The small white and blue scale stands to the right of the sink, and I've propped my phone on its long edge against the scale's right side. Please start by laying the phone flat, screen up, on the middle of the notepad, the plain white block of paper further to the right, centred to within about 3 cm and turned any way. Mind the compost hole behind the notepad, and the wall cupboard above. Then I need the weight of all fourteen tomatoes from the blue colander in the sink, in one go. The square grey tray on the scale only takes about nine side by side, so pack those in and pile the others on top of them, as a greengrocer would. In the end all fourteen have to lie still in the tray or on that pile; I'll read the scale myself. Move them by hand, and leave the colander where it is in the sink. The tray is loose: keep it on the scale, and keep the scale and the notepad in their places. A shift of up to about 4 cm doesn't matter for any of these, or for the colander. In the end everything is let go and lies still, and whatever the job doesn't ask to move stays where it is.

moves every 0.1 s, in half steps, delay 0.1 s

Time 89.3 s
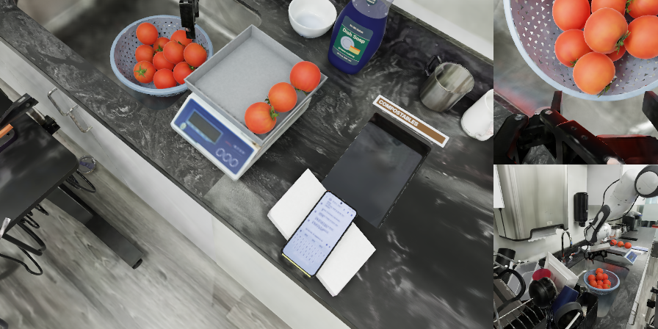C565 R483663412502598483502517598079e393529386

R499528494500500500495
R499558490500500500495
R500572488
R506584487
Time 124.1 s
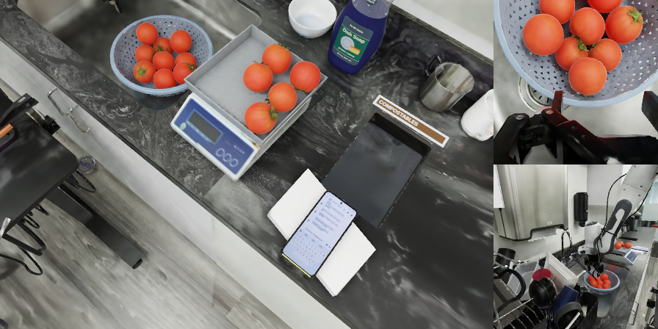C565 R447664429512599489419503441078e386515378

R503510506
R503506504
hold
hold
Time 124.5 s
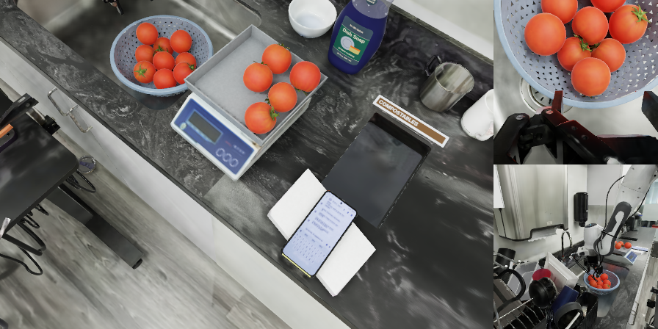C565 R447666430513598489419504441078e386516380

R500496498
R500496498
R498496498
R498496498
R498496498
R498496498
R498498498
R498498498
R498498498
R498498498
R498496498
R498498498
R498498498
R498498498
R501526496
R505556491
R509572491500498502500
R511588491
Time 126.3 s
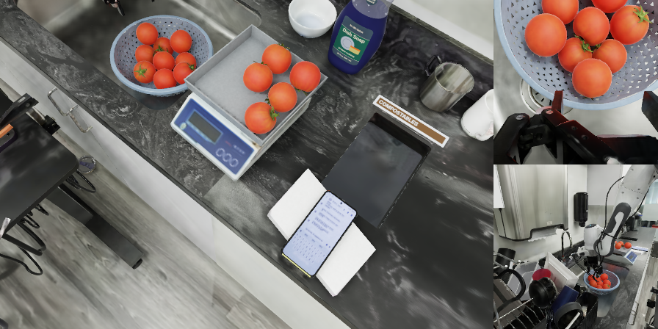C565 R447668429514598489419504441078e387517380

R515590494
R520584499
R523572503
R521556505
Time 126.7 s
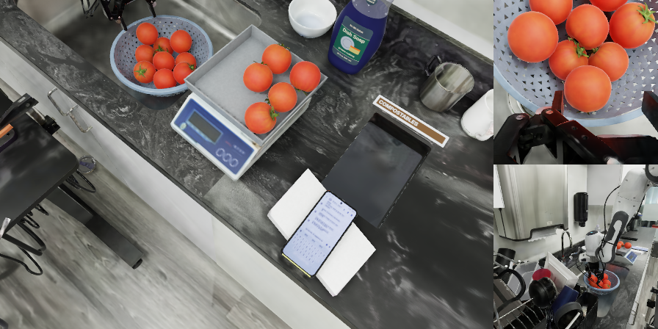C565 R447678427513599488420503440078e390523383

R521548505
R519542506
R519540504
R519540504
